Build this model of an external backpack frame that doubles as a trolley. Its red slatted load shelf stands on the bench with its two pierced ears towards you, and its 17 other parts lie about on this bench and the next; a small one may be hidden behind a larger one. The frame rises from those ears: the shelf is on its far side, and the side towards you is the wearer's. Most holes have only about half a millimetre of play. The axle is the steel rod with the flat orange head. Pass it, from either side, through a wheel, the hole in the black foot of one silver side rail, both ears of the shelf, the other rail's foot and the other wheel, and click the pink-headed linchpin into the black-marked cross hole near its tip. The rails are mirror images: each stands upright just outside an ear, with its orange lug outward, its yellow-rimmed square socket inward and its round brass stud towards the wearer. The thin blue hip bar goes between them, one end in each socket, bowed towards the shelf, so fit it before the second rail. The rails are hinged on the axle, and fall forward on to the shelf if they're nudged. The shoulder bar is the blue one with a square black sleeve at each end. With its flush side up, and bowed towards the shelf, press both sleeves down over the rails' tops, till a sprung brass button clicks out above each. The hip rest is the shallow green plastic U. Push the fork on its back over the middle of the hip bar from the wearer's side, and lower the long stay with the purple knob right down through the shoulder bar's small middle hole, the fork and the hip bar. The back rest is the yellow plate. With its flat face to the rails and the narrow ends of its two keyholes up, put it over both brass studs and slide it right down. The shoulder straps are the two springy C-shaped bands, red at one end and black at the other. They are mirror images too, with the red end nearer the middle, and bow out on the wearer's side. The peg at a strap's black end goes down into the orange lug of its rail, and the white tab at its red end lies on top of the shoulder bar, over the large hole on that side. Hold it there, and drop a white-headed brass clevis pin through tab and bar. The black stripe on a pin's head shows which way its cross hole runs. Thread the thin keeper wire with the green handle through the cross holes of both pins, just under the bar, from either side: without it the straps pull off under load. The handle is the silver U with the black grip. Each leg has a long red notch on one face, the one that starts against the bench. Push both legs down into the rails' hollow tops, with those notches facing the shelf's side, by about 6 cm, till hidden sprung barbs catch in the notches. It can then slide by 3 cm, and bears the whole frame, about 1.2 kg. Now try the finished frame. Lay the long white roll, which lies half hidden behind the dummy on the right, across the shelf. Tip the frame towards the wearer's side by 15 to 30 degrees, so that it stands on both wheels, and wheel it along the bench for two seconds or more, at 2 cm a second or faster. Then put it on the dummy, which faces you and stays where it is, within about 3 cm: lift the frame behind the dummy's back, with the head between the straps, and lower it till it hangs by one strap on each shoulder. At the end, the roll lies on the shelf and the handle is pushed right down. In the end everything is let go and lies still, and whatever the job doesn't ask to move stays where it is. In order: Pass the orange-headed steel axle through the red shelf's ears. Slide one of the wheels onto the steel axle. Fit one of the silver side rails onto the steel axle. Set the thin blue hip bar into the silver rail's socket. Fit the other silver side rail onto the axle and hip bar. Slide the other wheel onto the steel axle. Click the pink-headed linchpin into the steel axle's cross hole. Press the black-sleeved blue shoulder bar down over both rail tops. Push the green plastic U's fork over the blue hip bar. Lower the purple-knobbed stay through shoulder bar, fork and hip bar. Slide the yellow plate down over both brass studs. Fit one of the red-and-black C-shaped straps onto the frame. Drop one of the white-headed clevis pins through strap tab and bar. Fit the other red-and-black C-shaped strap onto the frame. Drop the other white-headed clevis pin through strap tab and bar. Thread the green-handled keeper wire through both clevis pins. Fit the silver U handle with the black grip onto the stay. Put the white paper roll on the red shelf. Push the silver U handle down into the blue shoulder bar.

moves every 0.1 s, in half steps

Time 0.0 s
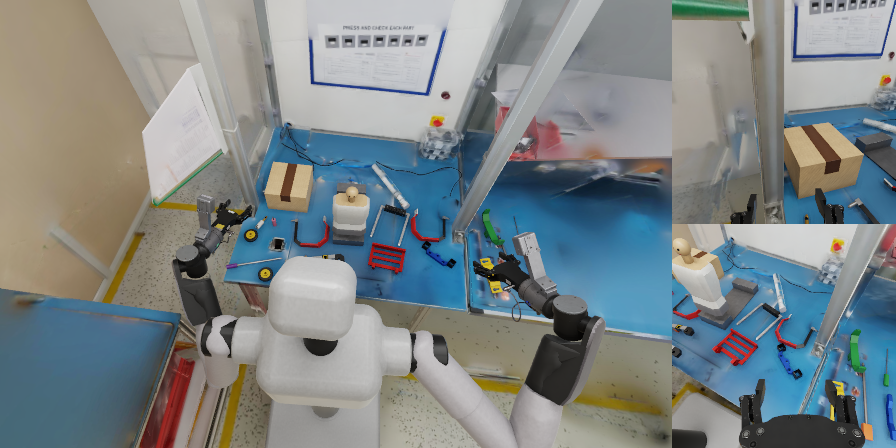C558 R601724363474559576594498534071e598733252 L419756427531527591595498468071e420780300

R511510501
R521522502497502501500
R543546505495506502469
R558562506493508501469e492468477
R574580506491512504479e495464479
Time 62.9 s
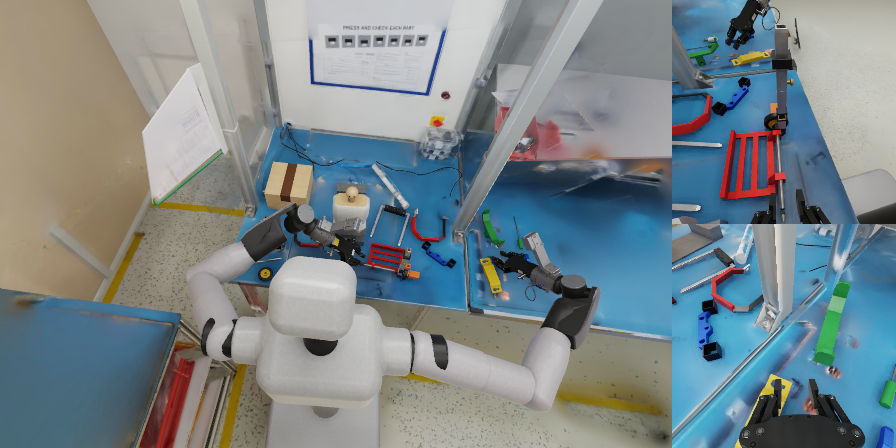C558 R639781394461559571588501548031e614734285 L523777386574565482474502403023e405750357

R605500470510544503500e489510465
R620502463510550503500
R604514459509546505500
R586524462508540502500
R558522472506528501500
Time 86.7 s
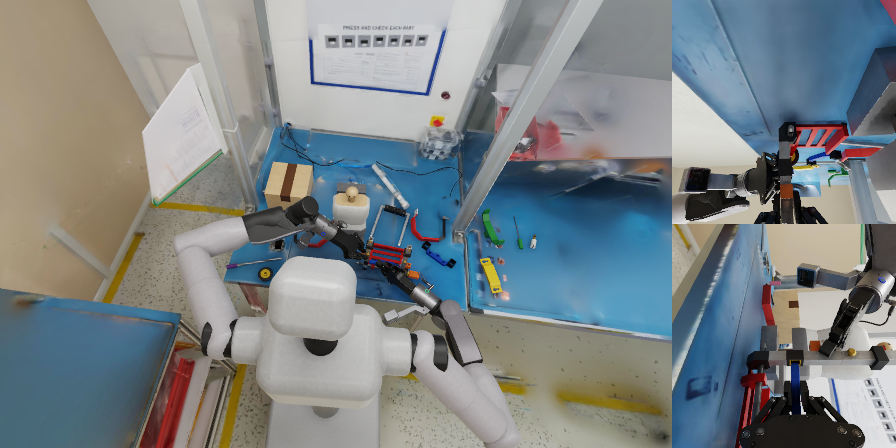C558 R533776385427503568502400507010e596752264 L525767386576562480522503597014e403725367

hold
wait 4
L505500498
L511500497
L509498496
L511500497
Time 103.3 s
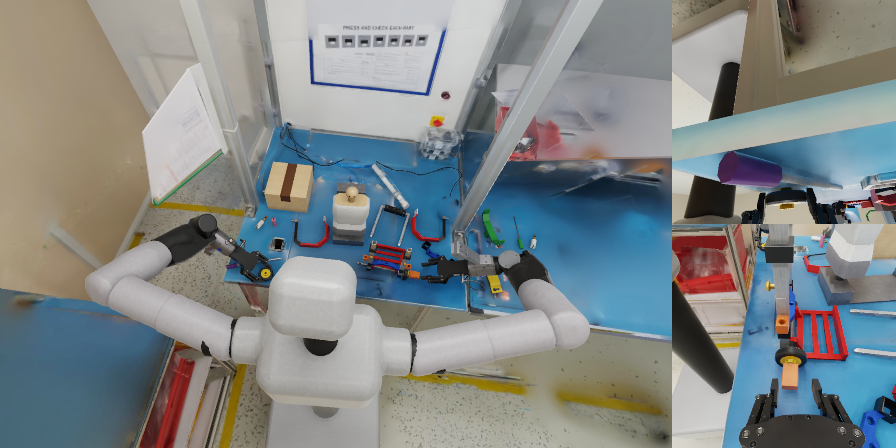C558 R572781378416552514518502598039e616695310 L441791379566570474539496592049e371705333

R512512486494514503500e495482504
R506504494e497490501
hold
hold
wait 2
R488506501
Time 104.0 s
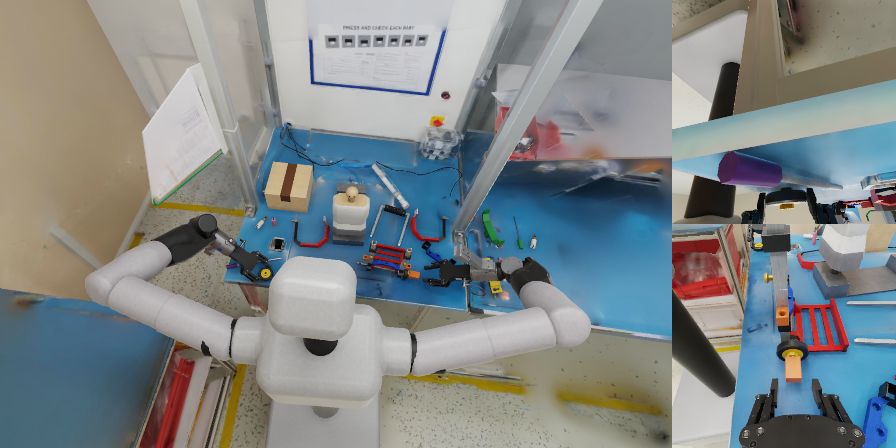C558 R573782377416551517522504597039e616693311 L441791379566570474539497592049e371705333

R480512503503500499500
R471516503
R467518503503498499500e507522488
R470518502e509528484
R472512505
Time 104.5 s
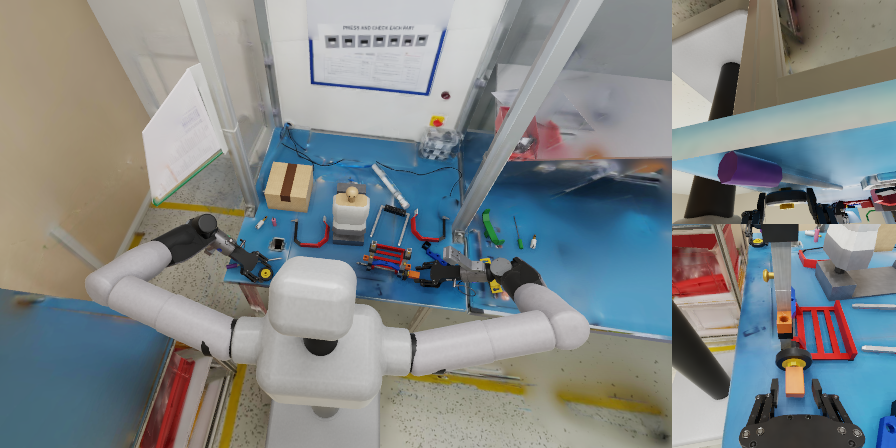C558 R566786378416552518522502598039e617696310 L441791379566570474539497592049e371705333

R480510503
R484510500
R491506500e504512493
R496502498e504510488
R498498499502500501461
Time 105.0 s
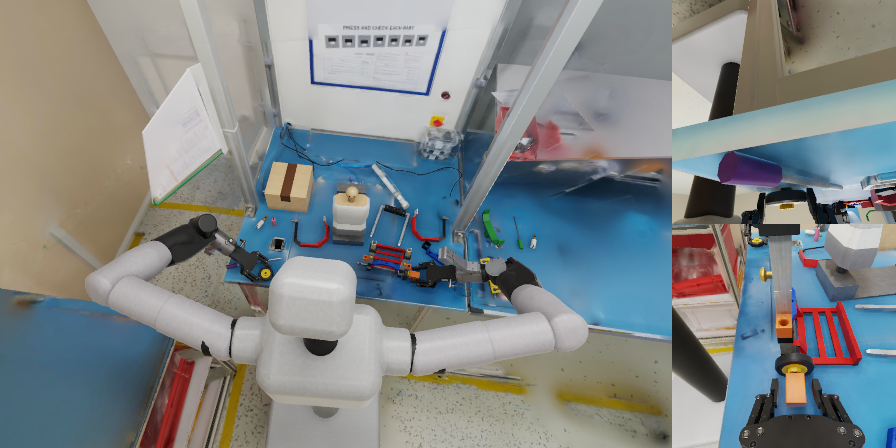C558 R564788379416552518522502598033e617698310 L441791379566570474539497592049e371705333

R497498501502500501461
R498500499500500500474
R498500499500500500479
R498500499500500500479
R498500499500500500479
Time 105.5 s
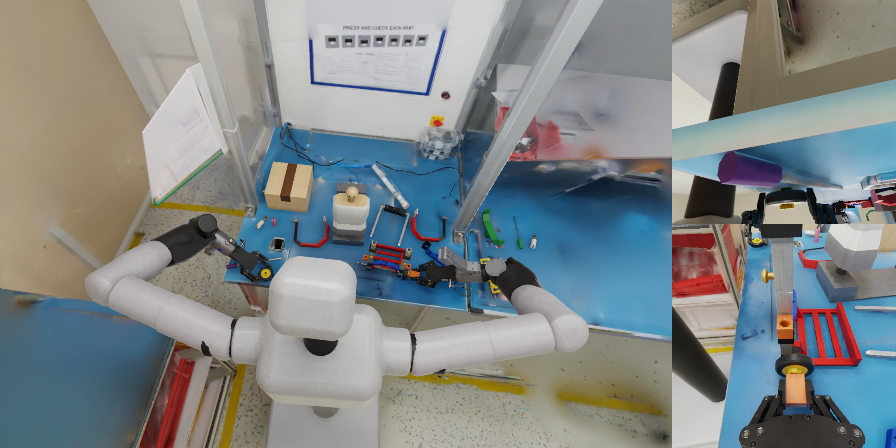C558 R564787379416552518522501598022e617698309 L441791379566570474539497592049e371705333

hold
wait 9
L498486499
L498470499
L502444501
L503428504
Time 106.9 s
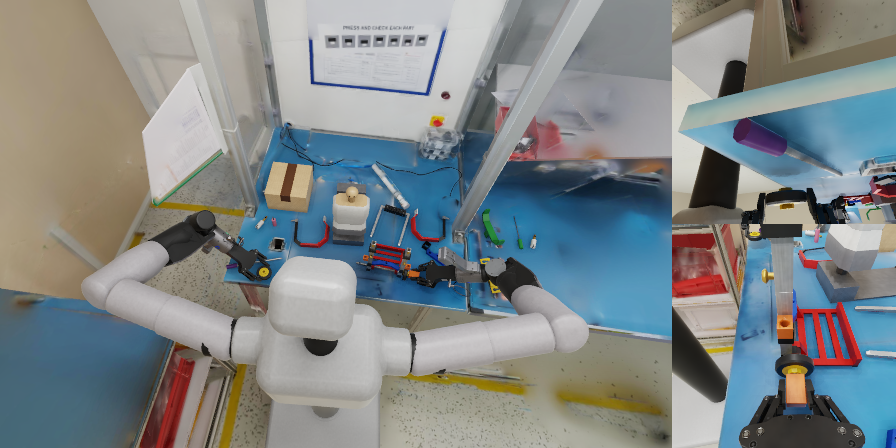C558 R564787379416552518522501598022e617698309 L440784378565571473540498592049e370705331

L524438520499492488490
L544458533497484480490
L562460545494476474490
L578452553490470467490
L585440562489466462490
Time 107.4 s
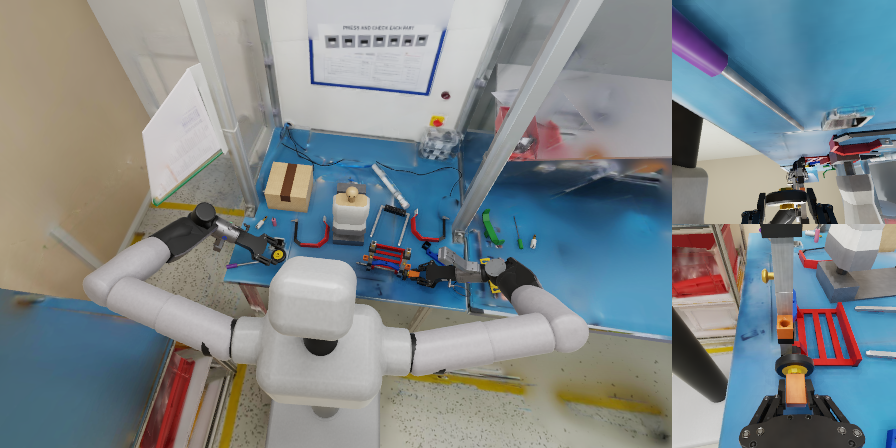C558 R564787379416552518522501598022e617698309 L453772387582555483523496597049e371704332

L586434564485462460490
L579430563483458459490
L577428560481458460490
L567438552477460463490
L563444548474462463490
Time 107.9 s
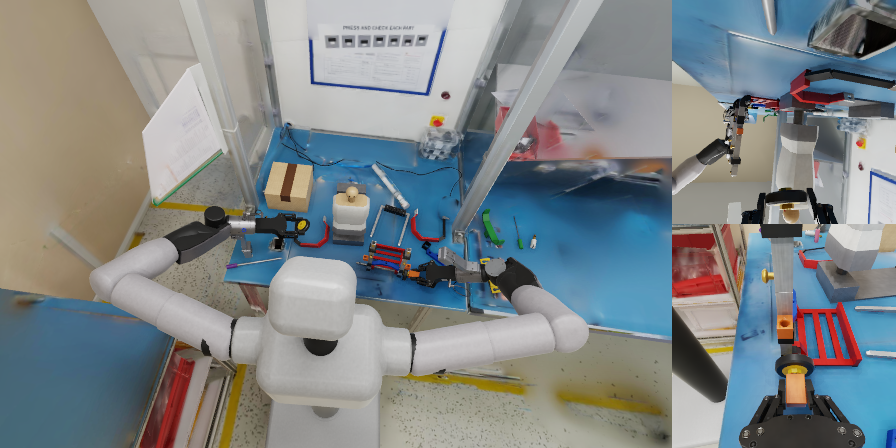C558 R564787379416552518522501598022e617698309 L474753406597519516481515597049e372706336

L554466543469462465490
L550482543466462466490
L540504540463464467490
L534516541461462467490
L526528539458462473490
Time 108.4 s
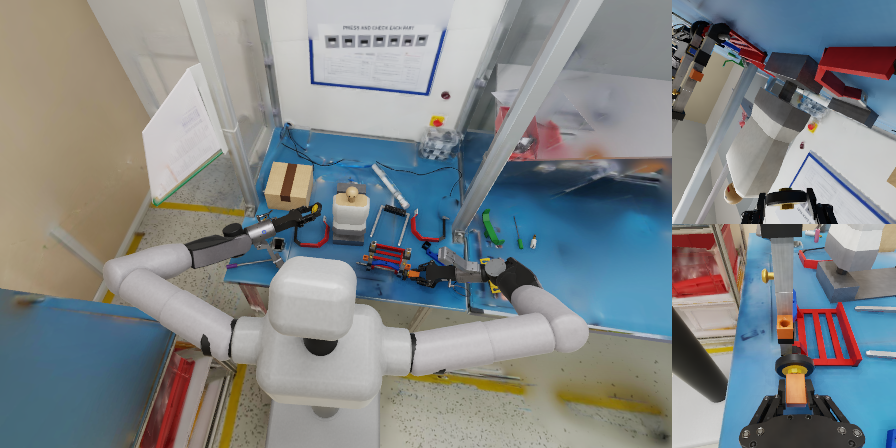C558 R564787379416552518522501598022e617698309 L484752419588501548458553574049e375710341

L524530536457464474490
L517530532454466475490
L512532532453466477490
L509530530452466479490
L508530527452468479490
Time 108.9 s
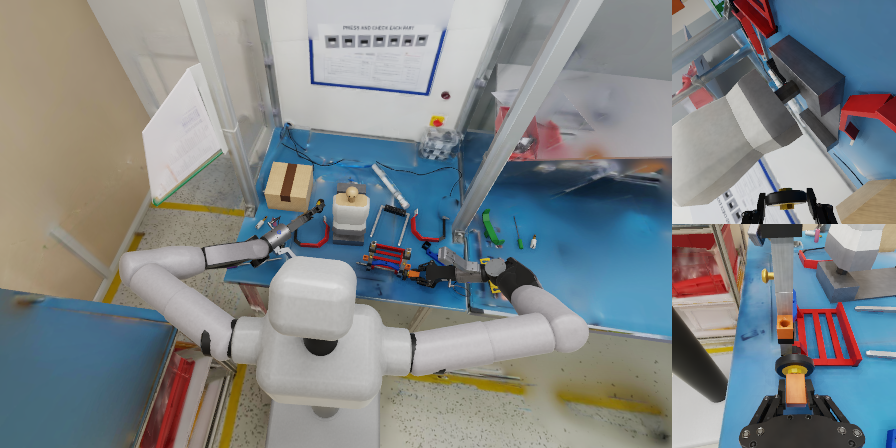C558 R564787379416552518522501598022e617698309 L486761429568512572455585527049e379715347

L506530522453466477490
L506532519453464477490
L509530505454466480490
L506528497454466480490
L505522473454468480490
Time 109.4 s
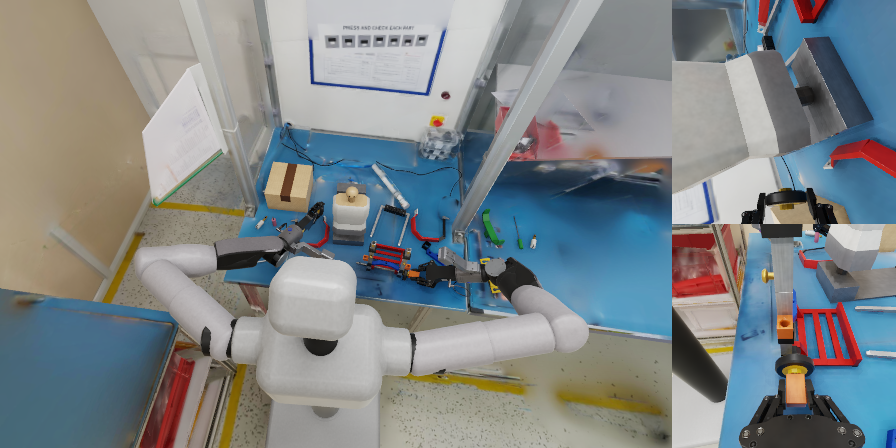C558 R564787379416552518522501598022e617698309 L486770432548534581470593480049e383719352

L502518458453470482490
L506506435449478486490
L503496422448484488490
L501482430452494488490
L496480444456502490490
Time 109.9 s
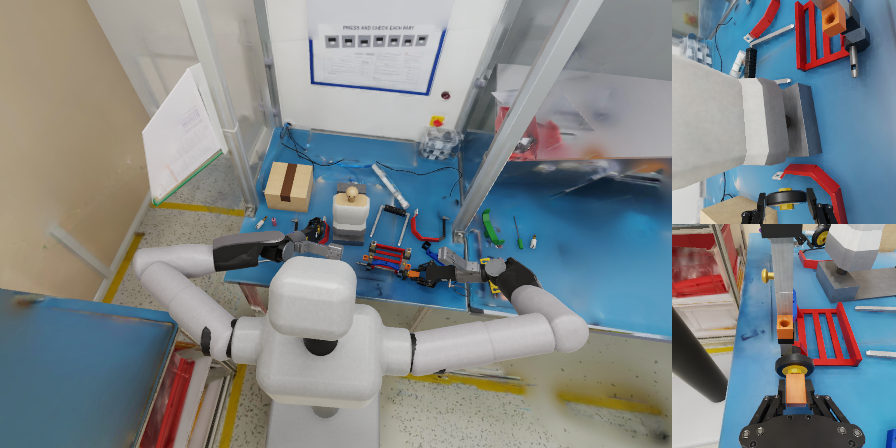C558 R564787379416552518522501598022e617698309 L487774413541568561487570430049e383720351

L512490452468508492490
L532502454481512492490
L557522437477518488490
L570530429471524482490
L572530439469526477490
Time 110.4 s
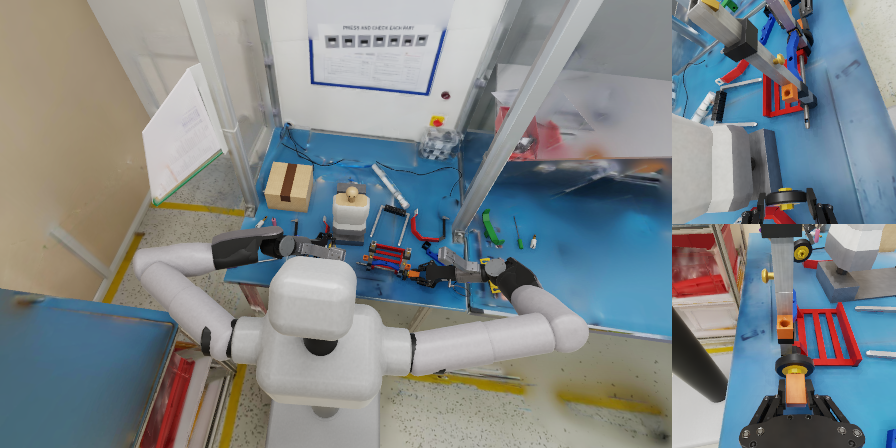C558 R564787379416552518522501598022e617698309 L499778397558574535482553418049e383720352

L570528451467524473490
L557520467469520474490
L544514478474518477490
L529522493486508488490
L519534499
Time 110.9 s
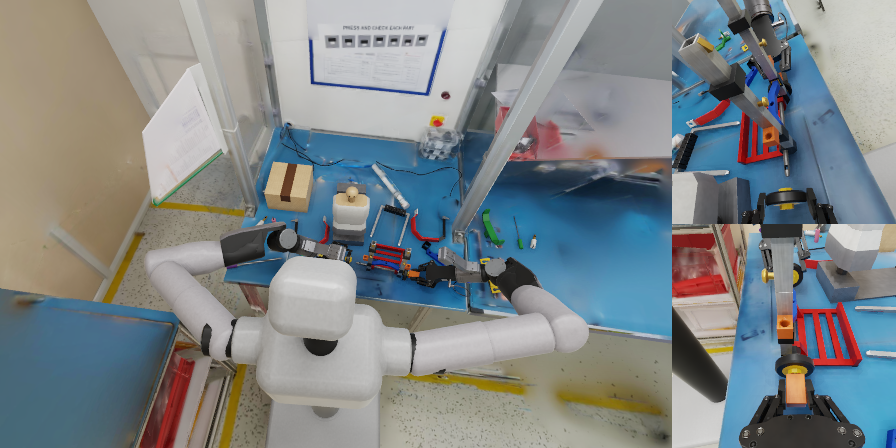C558 R564787379416552518522501598022e617698309 L511783390574566510477540411049e387726354

L515530497
L511522497
L506510501
L502506501
L497504501
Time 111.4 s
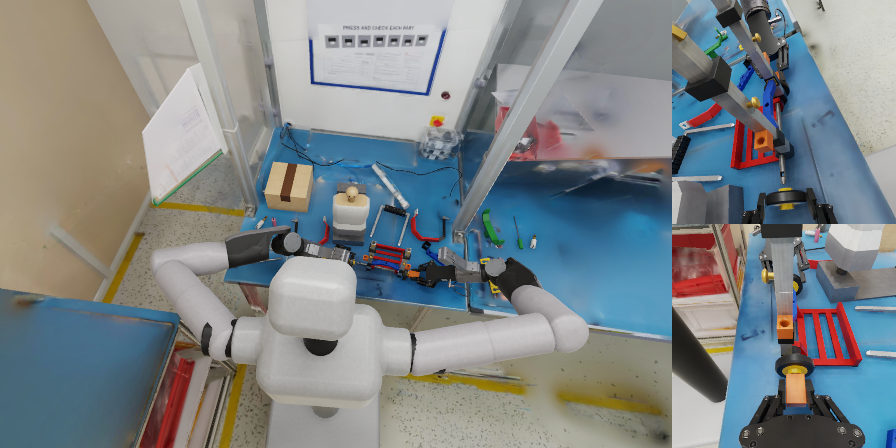C558 R564787379416552518522501598022e617698309 L514786389575566510477540411049e389728356

L497504501
L496504503
L496504503
L497504501
L497504501
L496504503
L497504501
L497504501
L496504503
L497504501
L499504502
L503502504502498501490
L500502504
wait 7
L500502500
hold
hold
hold
hold
L500500500
L501498498
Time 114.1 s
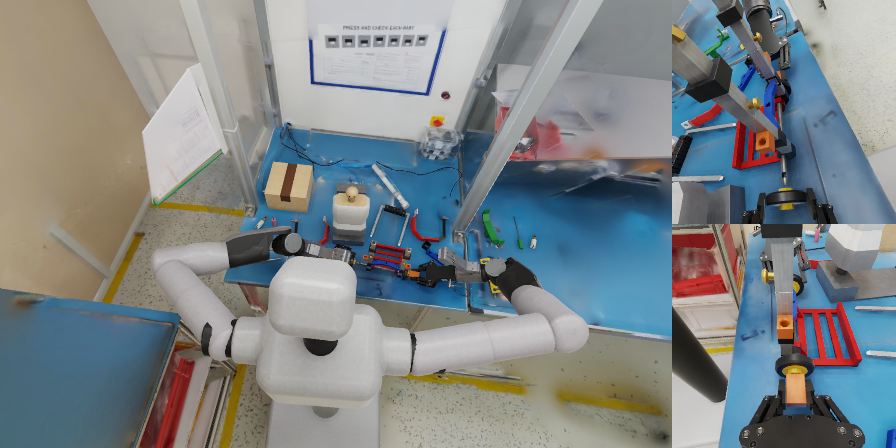C558 R564787379416552518522501598022e617698309 L514786390574566511477540411049e389728356

L501500498
hold
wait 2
L508500498
L516500495
L514500496
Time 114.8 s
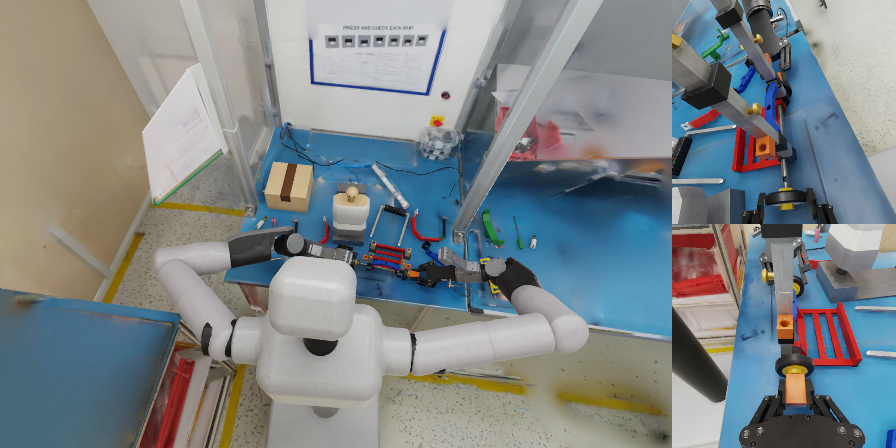C558 R564787379416552518522501598022e617699309 L516786389574566512477541411049e390728357

L512500495
Re504510488 L514500496
Re504512488 L514500496
L514500496
L513500498
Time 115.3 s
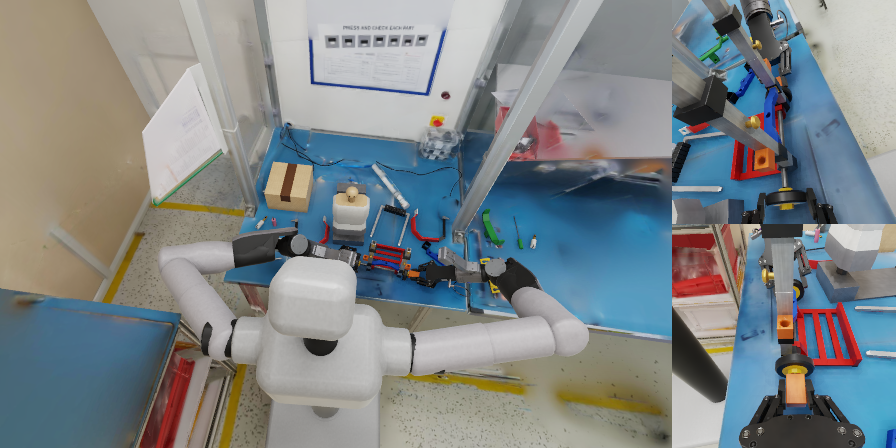C558 R564787379416552518522501598022e618700308 L519786389574566511477541411049e392729359

L511500497
L511500497
L508500498
L508500498
L508500498
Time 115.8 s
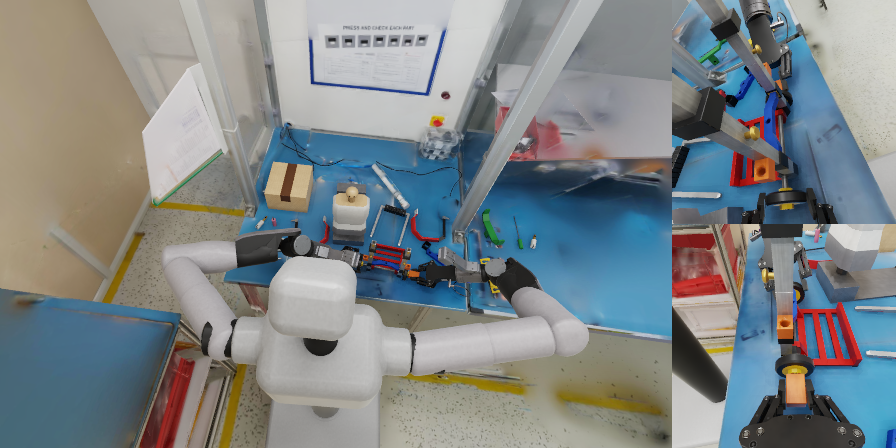C558 R564787379416552518522501598022e618700308 L521786388574566511477541411049e394730360

L508500498
L508500498
L506500497
L504500497
L505500498
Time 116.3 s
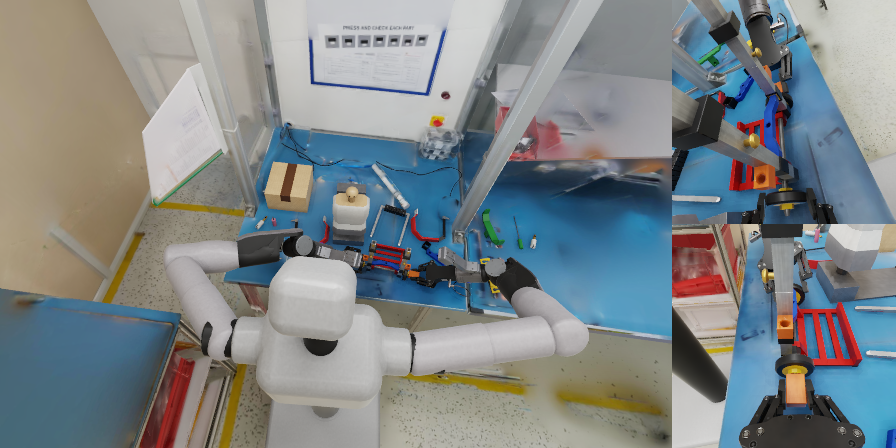C558 R564787379416552518522501598022e618700308 L522786388574566511477541411049e395730360

L505500498
L506500497
L506500497
R499500502 L508500498
L508500498
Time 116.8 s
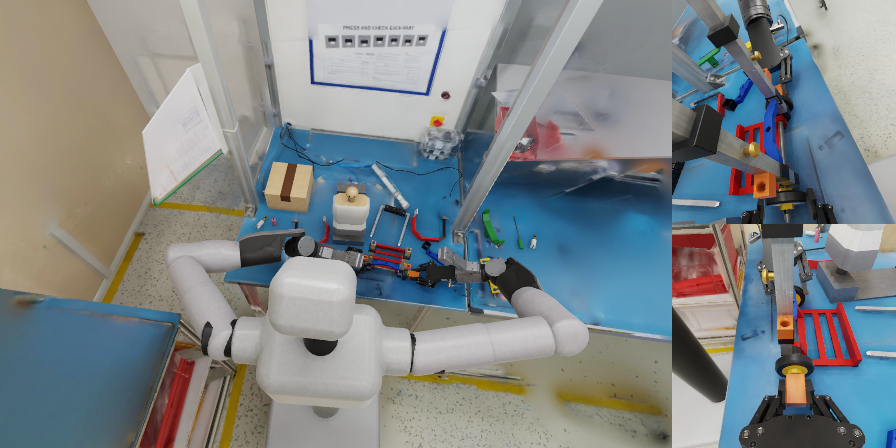C558 R564787379416552518522501598022e618700308 L524786387574566511477541411049e396731361

R497500501e502506492 L505500498
Re502506492 L503500499
hold
hold
hold
hold
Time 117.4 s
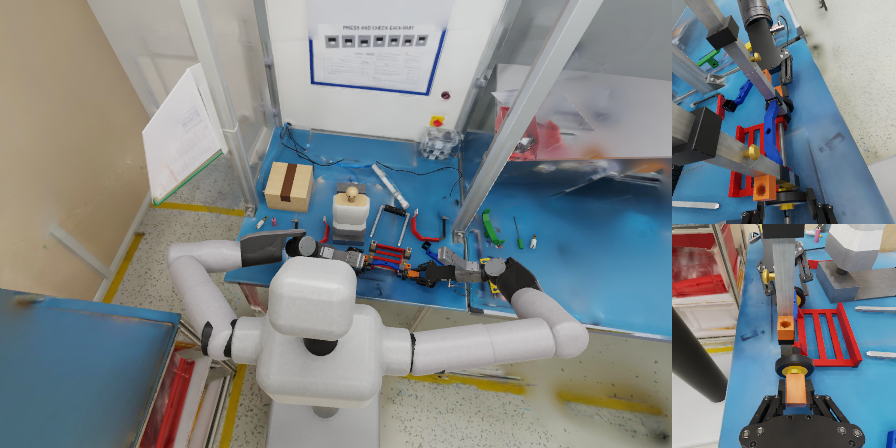C558 R563787379416552518522501598022e618701307 L524786387574566511477540411049e397731361

L501500498498500499514
L501500498500500500514
L500500500500500500512
L504494502
L504492502
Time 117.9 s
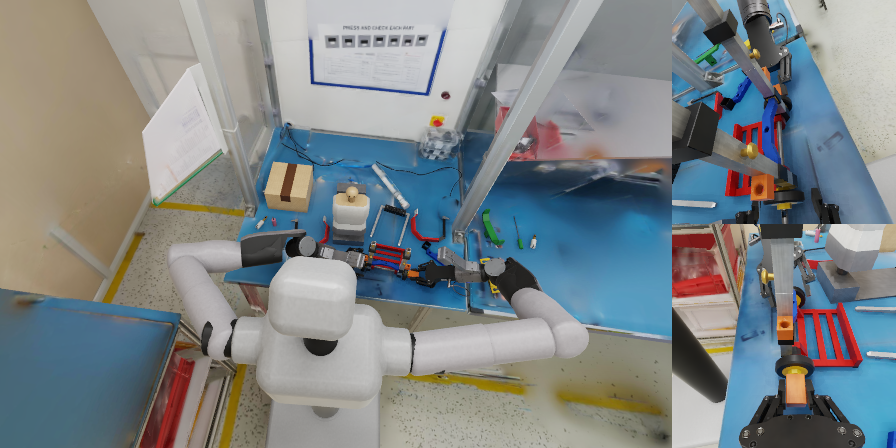C558 R563787379416552518522501598022e618701307 L524787387574567511477539411061e396731361

L502492501
L502492501
L504494502
L502494501
L502492501
L503492504
L503492504
L502492501
L502492501
L503492504
L503492504
L502492501
L502492501
L503492504
L503492504
L491488504
L479484505
L461476509
L448470508
L439476520510506510500
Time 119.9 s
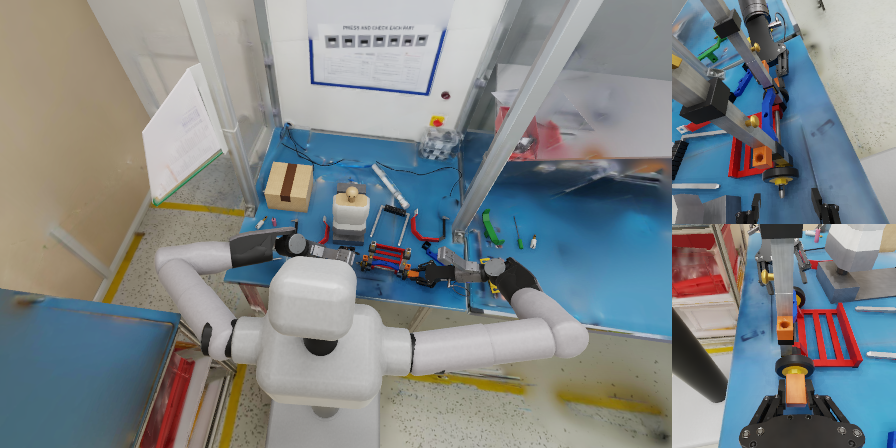C558 R563787379416552518522501598022e618701307 L515785388573568510476539411062e390727357

L436484527517514523500
L426486535526520532469
L416488541527522538469
L414486545528522540480
L413486548528520540500
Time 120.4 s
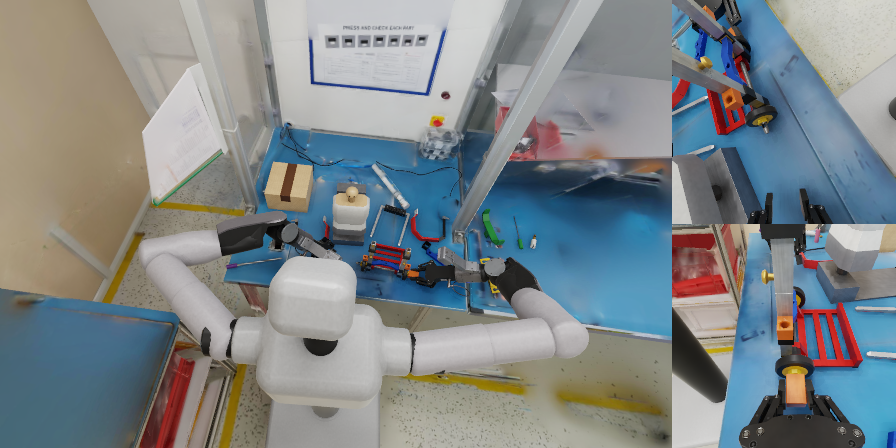C558 R563787379416552518522501598022e618701307 L494784395549586514447542427032e387714357

L413484551528520540500
L414482554528520540500
L417480557526520541500
L417482557526520541500
L418482560526520544500
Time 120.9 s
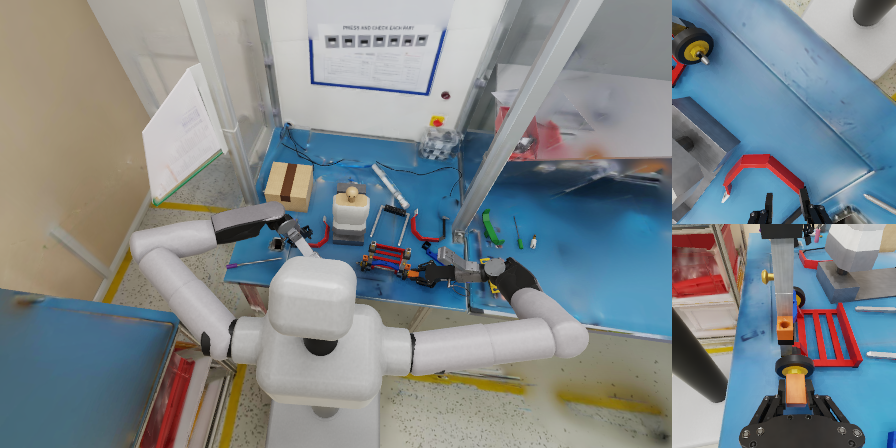C558 R563787379416552518522501598022e618701307 L471782408517594528421530447032e387704356

L417482557524520545500
L419484556522520544500e516446504
L419488554520518543500e519444503
L428498545518516539500
L438510535514514533500
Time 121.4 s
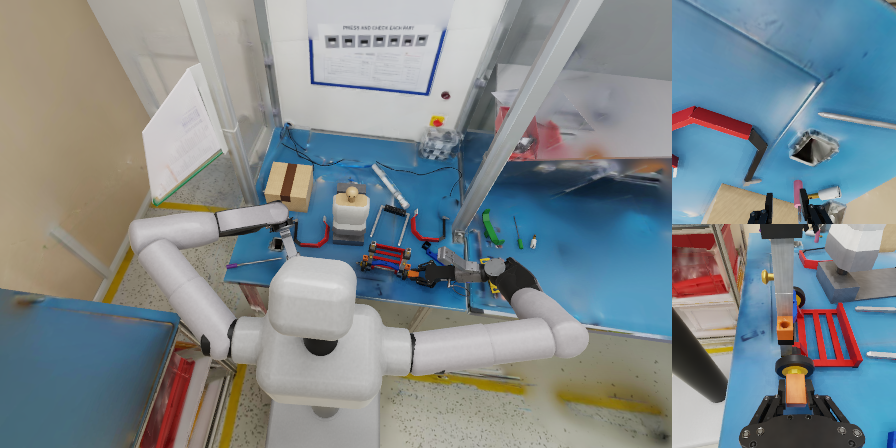C558 R563787379416552518522501598022e618701307 L451782421488589544407505464032e390694358

L459512521508510523500
L473508513504506514500e516472504
L489500508503504506500e512472502
L496492507
L503492504
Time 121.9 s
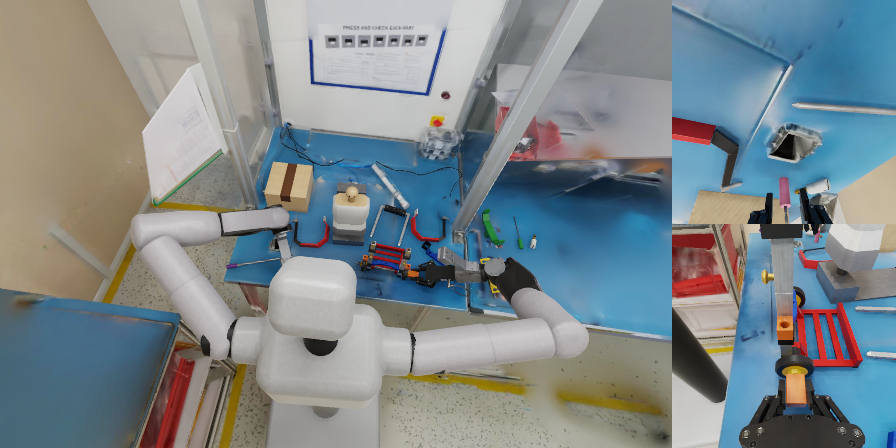C558 R563787379416552518522501598022e618701307 L445784423481586547406497467032e393691359

L504494502
L504494502
L504494502
L504494502
L504494502
L504496502
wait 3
L501508507
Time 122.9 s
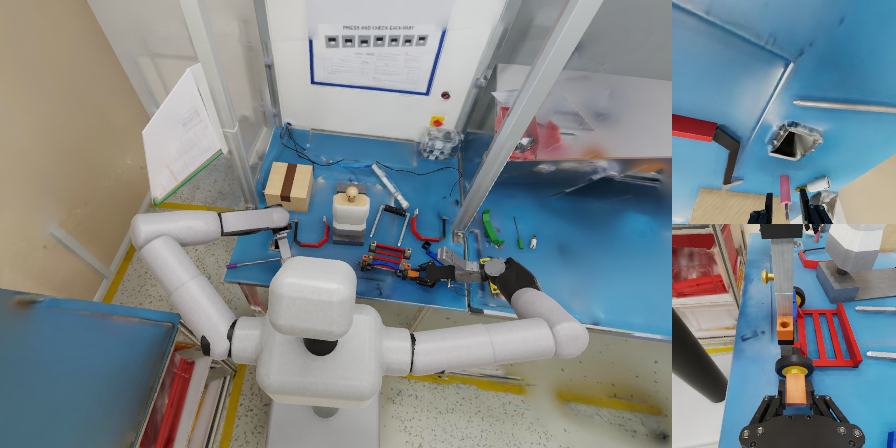C558 R563787379416552518522501598022e618701307 L446783424482586547406498467032e393691359

L498516512
L494526515500498500500
L492530514499496502500
L493528512
L493524512
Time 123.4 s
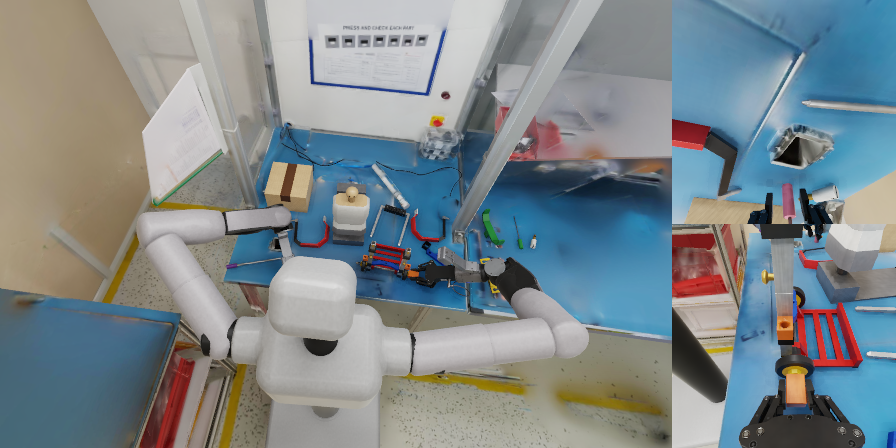C558 R563787379416552518522501598022e618701307 L445789427481586547406497466032e395693361

L494520511
L494516506
L496510503
L497506501
L500504500500500500468
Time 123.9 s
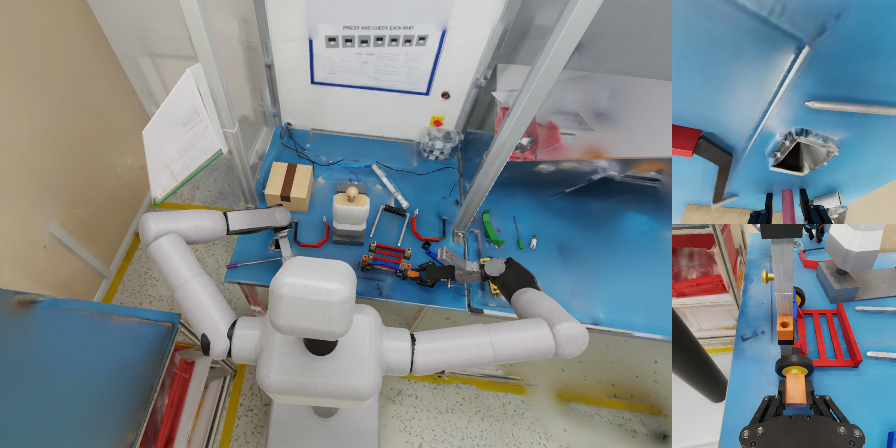C558 R563787379416552518522501598022e618701307 L444791428480586547406497466032e395694362

L500502500500500500468
L500502500500500500481
L500502500500500500488
L500502500500500500488
L498502499500500500488
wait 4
L500484500
L500468500
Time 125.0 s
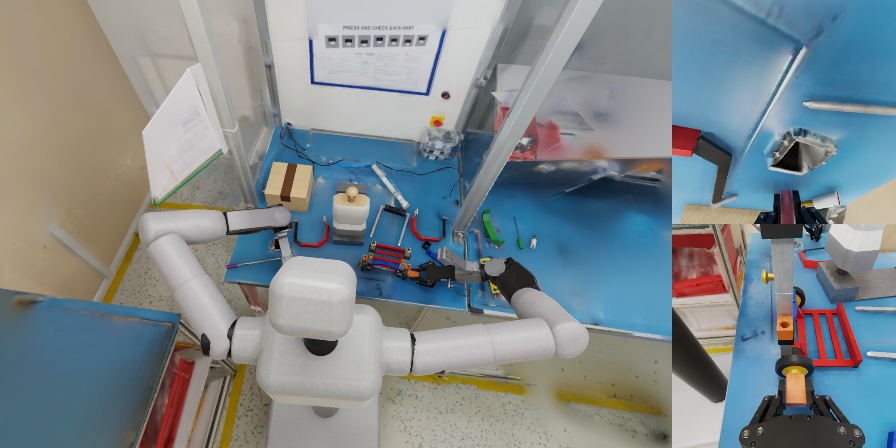C558 R563787379416552518522501598022e618701307 L444791428480586547406497466014e395694362

L501444503
L501430503
L514450491490494490490
L524476481478490481490
L529486475472486476490e506480497
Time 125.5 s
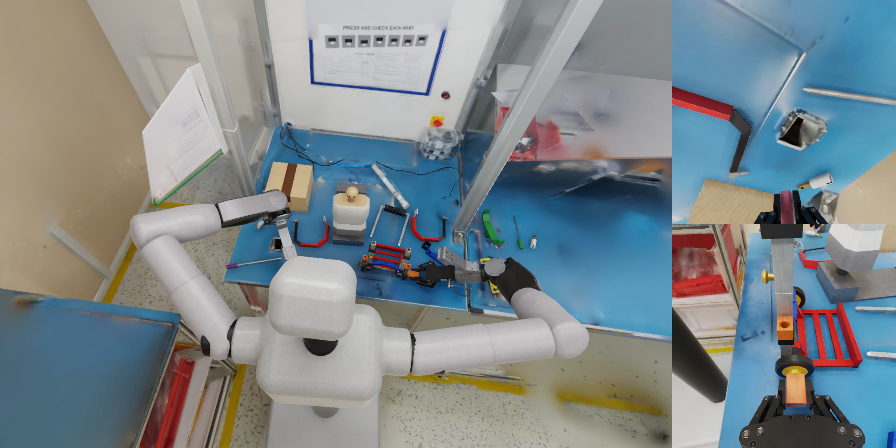C558 R563787379416552518522501598022e618701307 L448781424487593535408501461014e393690359

L535486469468482471490e510478499
L537482470466482470490
L537486465463482468490
L540494460461484467490
L537500456461484467490e503504504
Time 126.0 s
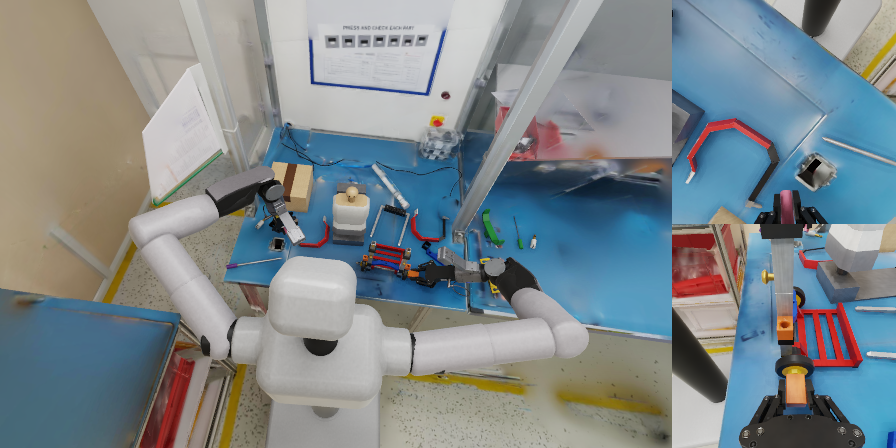C558 R563787379416552518522501598022e618701307 L458778413512599500417510445014e394690359

L538504450461482467490e504502505
L536506451462484470490
L540508447460486469490
L542512443459484466490
L543508441457484466490
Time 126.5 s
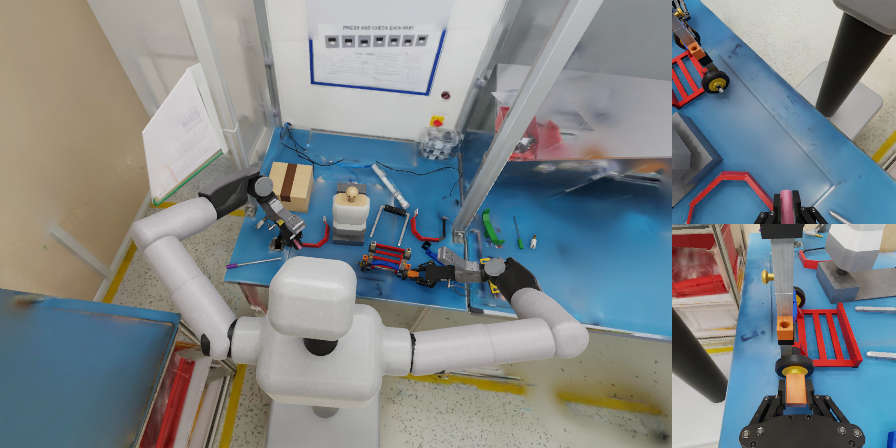C558 R563787379416552518522501598022e618701307 L470779398543585469430510430014e393696360

L540508442456486467490e499530506
L541506445458486468490e501530507
L539510444460486469490
L531508451464488474490
L524506460472490480490
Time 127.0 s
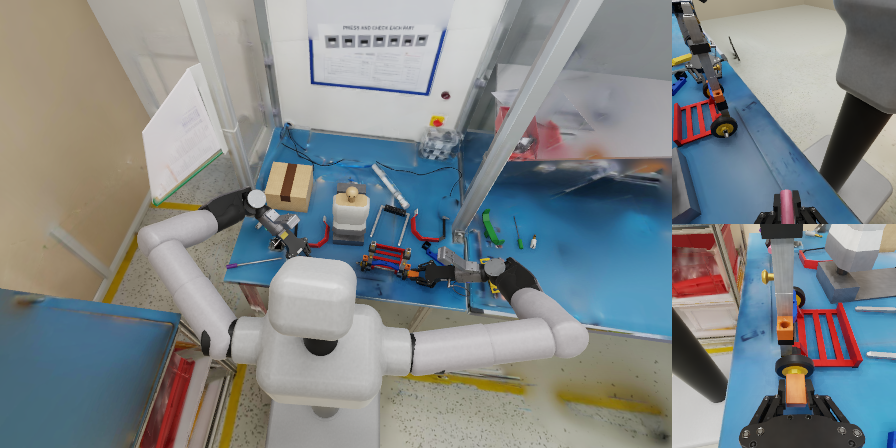C558 R563787379416552518522501598022e618701307 L480780385567555451441501420014e392705361

L515520481486494488490
L504540493496498495490
L500542500
L501536498
L503526499
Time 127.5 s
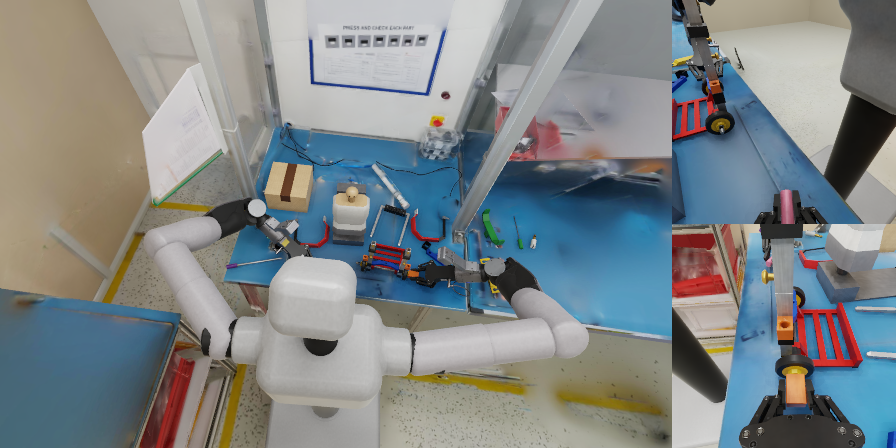C558 R563787379416552518522501598022e618701307 L481788383570551450442500418014e393711363

L500522500
L500512500
L500504500
hold
hold
L500502500500500500514
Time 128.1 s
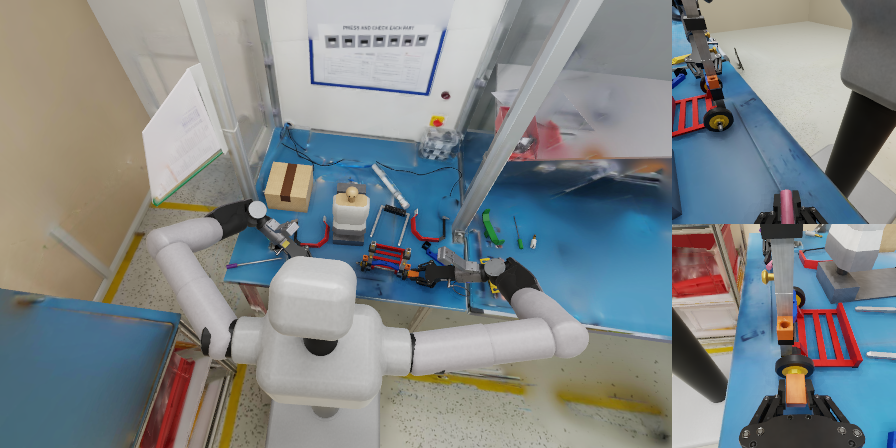C558 R563787379416552518522501598022e618701307 L481790383570551450442500418014e394712363

L500502500500500500511
L500502500500500500508
hold
hold
hold
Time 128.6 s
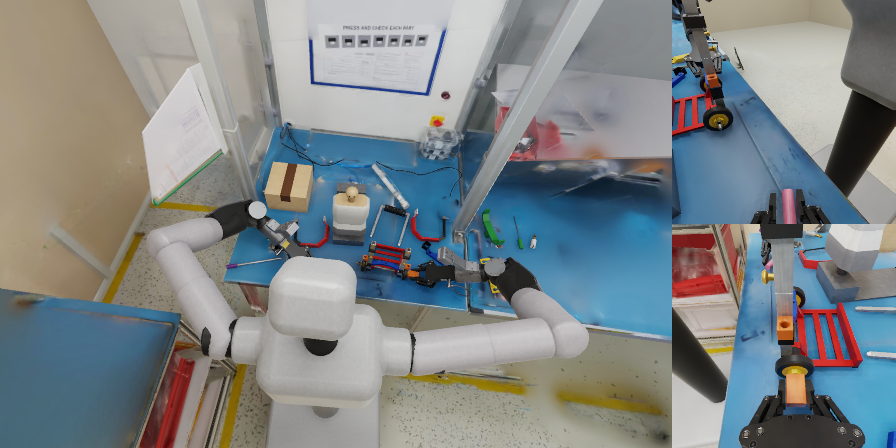C558 R563787379416552518522501598022e618701307 L481790383570551450442500418023e394712363

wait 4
L494494506
L488490509
L479482518
L472478521
L471478525
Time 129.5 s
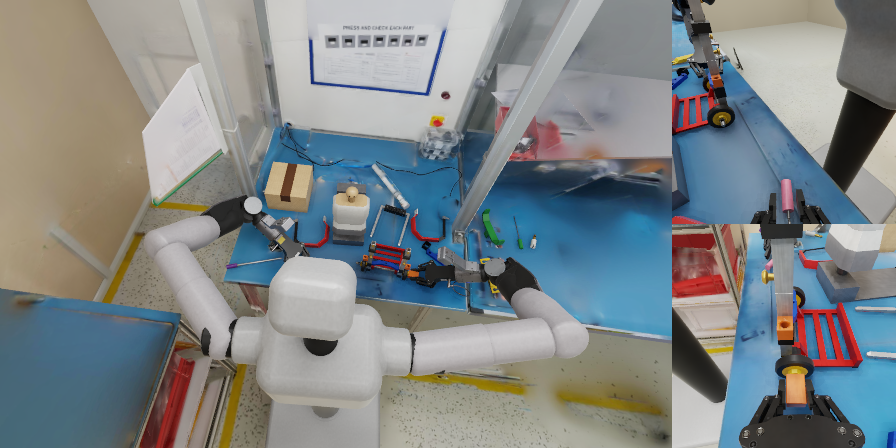C558 R563787379416552518522501598022e618701307 L476787386570551449442499419023e393710363

L472478523
L494480511507502513500
L516482500514502525500e506444501
L531480489519506533508
L529486488520508538508
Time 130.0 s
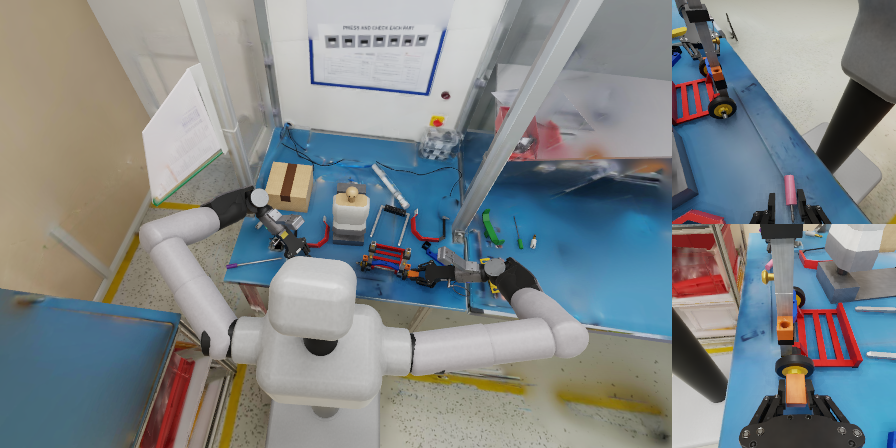C558 R563787379416552518522501598022e618701307 L477784388558568455441496419028e395701363

L529490488522508539505
L524494490525508538500
L517496489526506539500
L514496487528506540500e536452506
L509494487528506540500e540456506
